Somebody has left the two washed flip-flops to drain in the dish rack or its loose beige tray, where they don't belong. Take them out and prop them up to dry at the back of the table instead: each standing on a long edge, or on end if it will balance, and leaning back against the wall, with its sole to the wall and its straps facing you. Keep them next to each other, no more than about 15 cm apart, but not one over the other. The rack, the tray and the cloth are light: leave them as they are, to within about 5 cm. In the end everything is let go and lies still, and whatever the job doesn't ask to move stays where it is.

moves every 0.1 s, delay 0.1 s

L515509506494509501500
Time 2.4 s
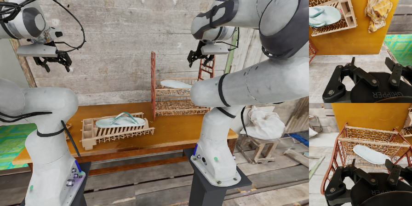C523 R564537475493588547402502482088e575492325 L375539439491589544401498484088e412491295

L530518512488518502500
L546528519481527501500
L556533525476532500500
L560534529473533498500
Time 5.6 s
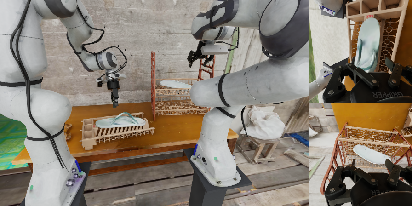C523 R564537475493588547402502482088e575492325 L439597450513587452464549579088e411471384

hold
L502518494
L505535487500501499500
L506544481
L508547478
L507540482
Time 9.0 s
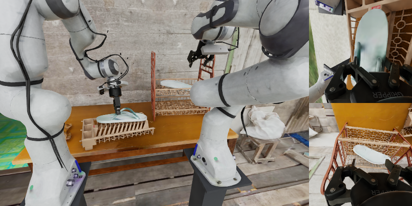C523 R564537475493588547402502482088e575492325 L444603443515586451467551579079e413471384

L489461497501499504490
L487481496501499505490
L487492496500499506490
L487496496499499506490
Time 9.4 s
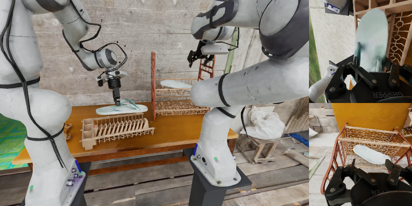C523 R564537475493588547402502482088e575492325 L445592443518586452468551580079e410468377

L487496496499499506490
L489496497500500505490
L493496498500500503490
L497495498
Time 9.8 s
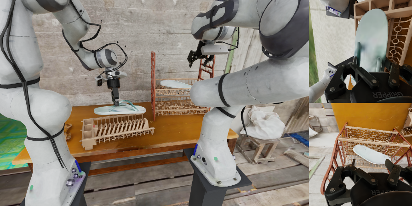C523 R564537475493588547402502482088e575492325 L442592443514586451465550579079e409468377

L499495499
L500497499
hold
hold
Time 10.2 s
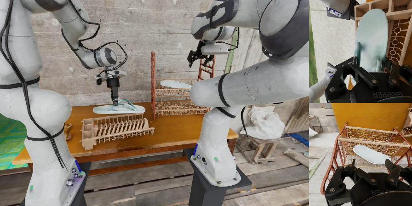C523 R564537475493588547402502482088e575492325 L442591442513587452465550579079e409468376

hold
L500502499
hold
hold
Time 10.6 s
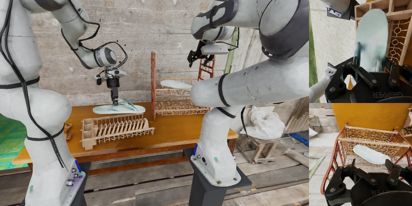C523 R564537475493588547402502482088e575492325 L442591442513586451465550579079e409468376

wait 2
R497503515496492493500 L487502514507498502490
R494505529492483486500 L473504528514496504490
R492509544488474479500 L458505543522495506490
R491511555484468474500 L448504549526494507490
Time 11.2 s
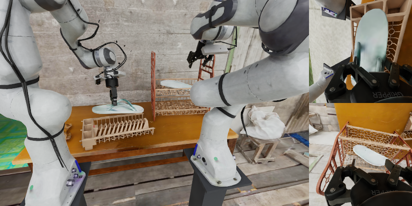C523 R563538477495589545404508473088e576488329 L437592447511590458462543582079e408467375

R491514559481465473500 L444503551528494507490
R493517557478463473500 L444503551529495507490
R497519551477463474500 L444504551530497507490
R501520545477463476500 L445505550531500507490
